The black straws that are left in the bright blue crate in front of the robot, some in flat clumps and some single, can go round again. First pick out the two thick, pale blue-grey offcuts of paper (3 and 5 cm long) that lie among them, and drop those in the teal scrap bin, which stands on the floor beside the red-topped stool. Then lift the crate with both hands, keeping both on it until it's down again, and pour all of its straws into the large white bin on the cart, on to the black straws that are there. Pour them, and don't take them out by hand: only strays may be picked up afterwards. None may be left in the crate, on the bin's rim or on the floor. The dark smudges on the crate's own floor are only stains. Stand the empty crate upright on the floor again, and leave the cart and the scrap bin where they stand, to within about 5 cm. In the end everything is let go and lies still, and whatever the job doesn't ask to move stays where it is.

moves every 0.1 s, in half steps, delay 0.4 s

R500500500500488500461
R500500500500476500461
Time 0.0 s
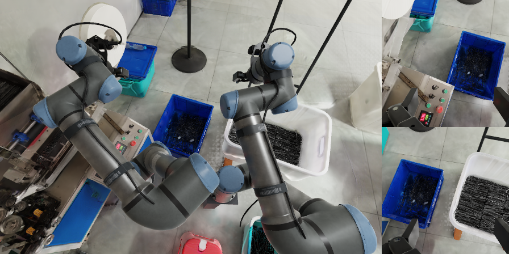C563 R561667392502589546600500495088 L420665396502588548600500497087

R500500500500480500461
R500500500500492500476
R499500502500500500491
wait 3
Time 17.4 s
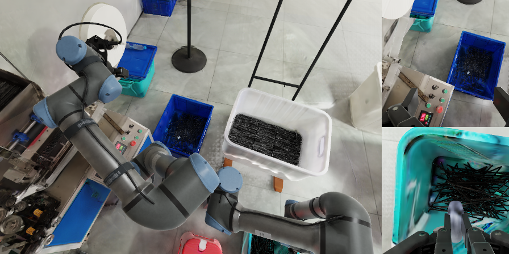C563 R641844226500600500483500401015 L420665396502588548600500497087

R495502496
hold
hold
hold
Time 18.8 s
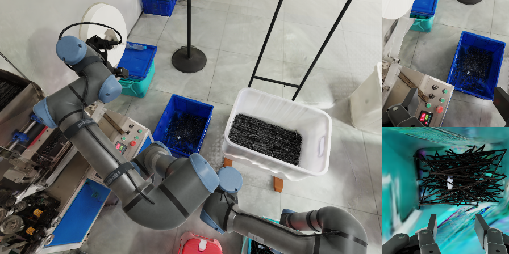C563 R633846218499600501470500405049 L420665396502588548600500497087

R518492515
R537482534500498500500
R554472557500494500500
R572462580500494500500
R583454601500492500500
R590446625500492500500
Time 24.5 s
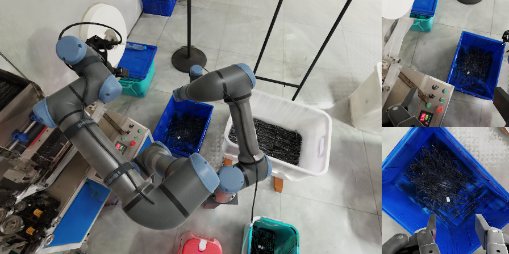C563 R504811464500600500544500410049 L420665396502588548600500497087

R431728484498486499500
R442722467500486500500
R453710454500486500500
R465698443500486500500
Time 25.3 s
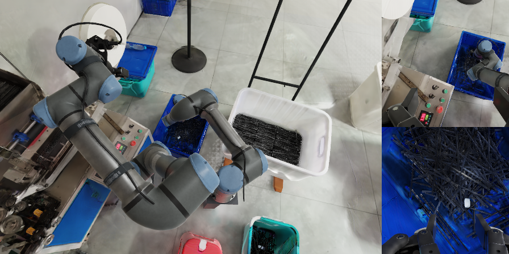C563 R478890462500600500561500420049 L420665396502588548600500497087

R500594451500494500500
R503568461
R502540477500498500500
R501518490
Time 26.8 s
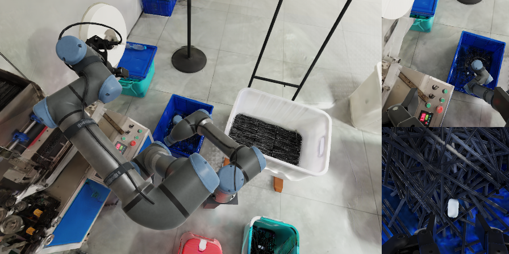C563 R477928446500600500567500426049 L420665396502588548600500497087

hold
hold
hold
hold
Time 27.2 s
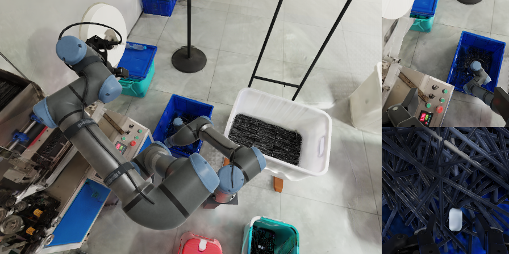C563 R477936446500600500565500424049 L420665396502588548600500497087

R502502501
R502504501
R502506501
R502506501
R502504501499502497500
R502504501
R500506500
R498506499
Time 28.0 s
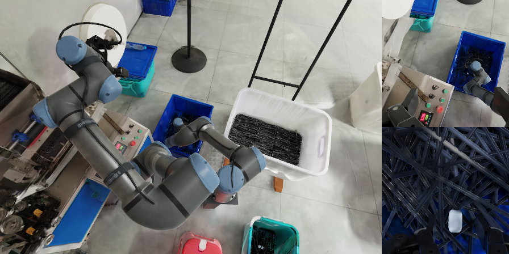C563 R477937446500600500564500423049 L420665396502588548600500497087

R500500500
R500500500
R500498500
R497496501
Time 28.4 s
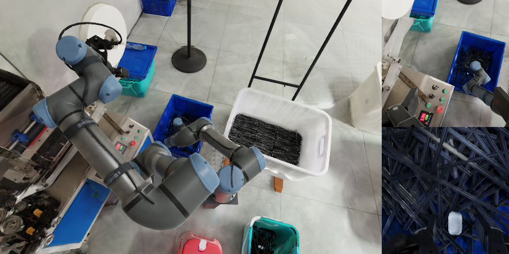C563 R477938446501600499564499423049 L420665396502588548600500497087

hold
R497496501
R497496503
R497496503500500500460
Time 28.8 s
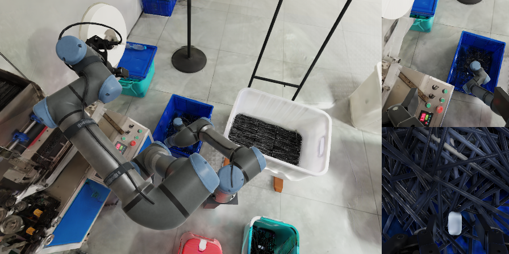C563 R477938446501600499564499423049 L420665396502588548600500497087

R497494503500500500460
R499496502500500500460
R501498498500500500467
R500500500500500500482
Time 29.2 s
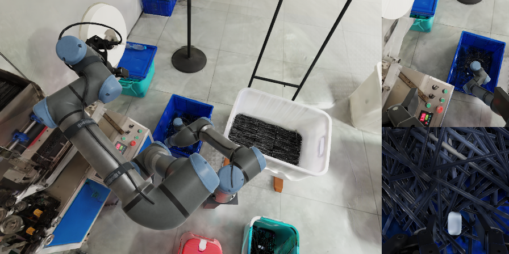C563 R477938446501600499564499423049 L420665396502588548600500497087

R500500500500500500486
R500500500500500500486
R501502498500500500486
hold
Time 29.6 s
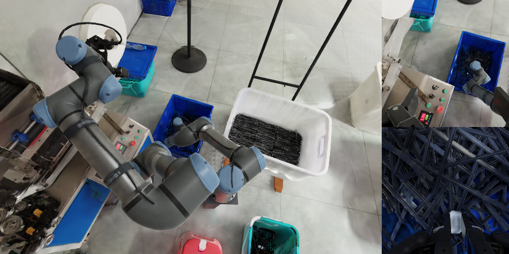C563 R477937446501600499564499423015 L420665396502588548600500497087

hold
R501476498
R501454498500504500490
R499408502500508500490
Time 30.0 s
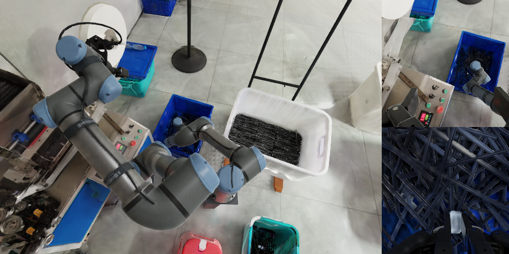C563 R477937447501600499564499423015 L420665396502588548600500497087

R495382507502510501490
R498364506502510501490
R498366506502510501490
R496366505499510502490
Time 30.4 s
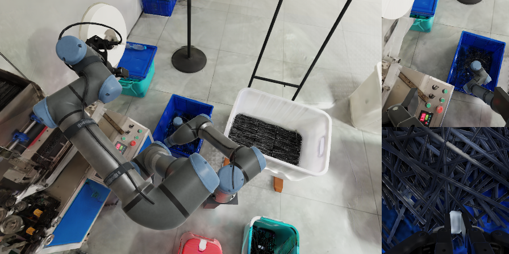C563 R477932446501600499563498422015 L420665396502588548600500497087

R496366505499510502490
R498366506501510503490
R501368504502510501490
R503368503502510501490
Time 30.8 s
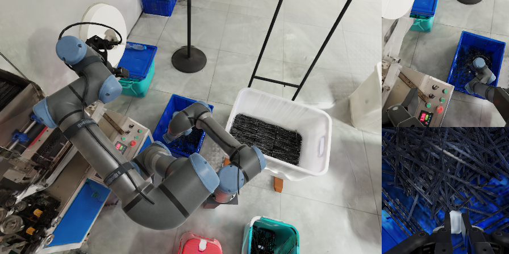C563 R477906446501600499557499418015 L420665396502588548600500497087

R503366503500510500490
R511366500500510500490
R516368497500510500490
R526370492502512501490
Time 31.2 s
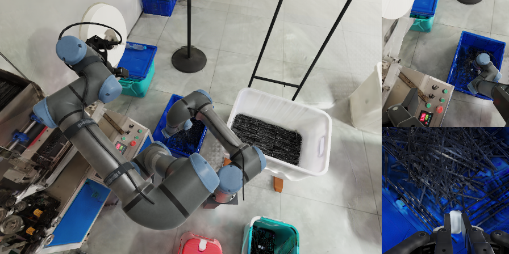C563 R477883446500600499552499414015 L420665396502588548600500497087

R534372488502512501490
R543376485502512501490
R546378482500510500490
R557382477500510500490
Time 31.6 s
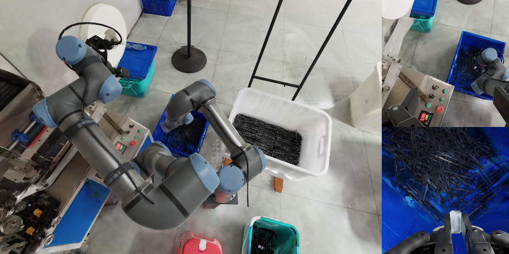C563 R480859444501600499546499411015 L420665396502588548600500497087

R562384475500512500490
R569392471501512503490
R574396471502512501490
R580402466502510501490
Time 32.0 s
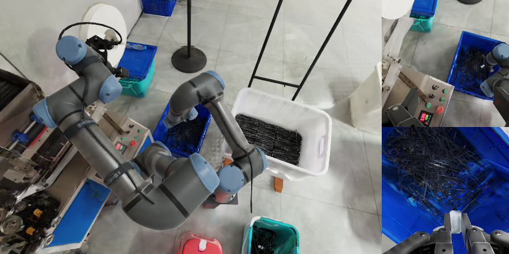C563 R487840441501600499541499409015 L420665396502588548600500497087

R584406466500510500490
R588410461499510502490
R588410461500510500490
R588410461502510501490
